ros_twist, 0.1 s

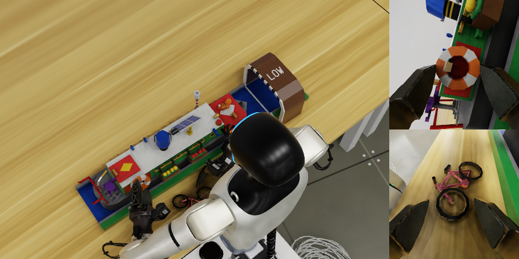R 159 7 17, -16 84 -52, 99 15 -6, 63. L 255 156 86, 83 -56 -3, -20 -25 -95, 55. Camera -308 417 1554, 37 -29 -88, -62 -79 0

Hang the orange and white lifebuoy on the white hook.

right_twist: {linear: {x: -0.002, y: 0.012, z: -0.005}, angular: {x: 0.00, y: 0.00, z: 0.00}}
right_gripper: {position: 0.062}
left_twist: {linear: {x: 0.000, y: 0.000, z: 0.000}, angular: {x: 0.00, y: 0.00, z: 0.00}}
left_gripper: {position: 0.045}
